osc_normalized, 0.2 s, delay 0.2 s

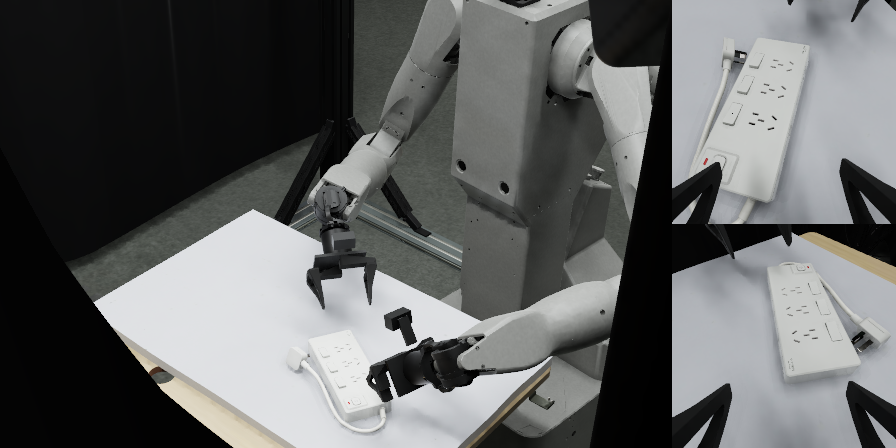R 543 21 68, 45 74 -50, 85 -52 -1, 89. L 627 232 75, -9 -76 -64, -99 13 -1, 89. Base. Camera 1654 1234 1343, -55 -62 -55, -75 67 0

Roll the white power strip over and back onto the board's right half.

[0.000, 0.000, 0.000, 0.000, 0.000, 0.000, -0.98, 0.000, 0.000, 0.000, 0.000, 0.000, 0.000, -0.97, 0.044, 0.040, -0.012]
